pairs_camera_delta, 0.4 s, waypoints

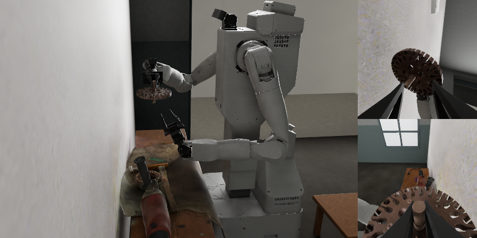R -120 -161 1718, 14 56 -82, -99 6 -13, 16. L -61 -25 1714, -43 -87 -26, 90 -44 -2, 45. Camera 919, 0 -94 -34

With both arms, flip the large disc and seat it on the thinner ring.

R: position x=-7 y=+112 z=+8 rotation rx=-0.3 ry=+7.6 rz=+2.2 grip=-16 | L: position x=+63 y=+34 z=-53 rotation rx=-4.6 ry=+16.5 rz=-23.3 grip=+1
